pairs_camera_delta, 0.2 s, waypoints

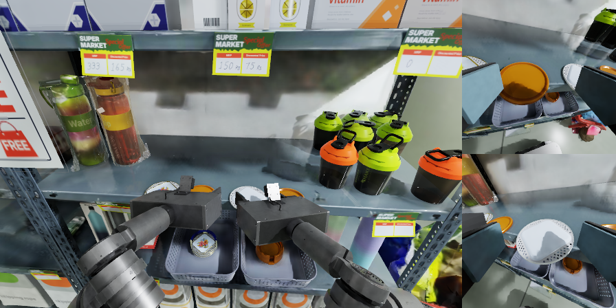R 60 104 523, -35 -17 92, 94 -2 35, 82. L -73 95 530, 28 -8 96, 96 -1 -28, 81. Base. Camera 777, 0 -87 -50

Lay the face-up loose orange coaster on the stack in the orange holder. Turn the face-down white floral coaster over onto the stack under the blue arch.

R: position x=+8 y=+3 z=-8 rotation rx=-0.8 ry=-0.6 rz=+5.6 | L: position x=+7 y=+5 z=-8 rotation rx=-0.6 ry=+1.3 rz=-4.1 grip=+1 | base forward=+0 left=+0 turn_left=+0.0
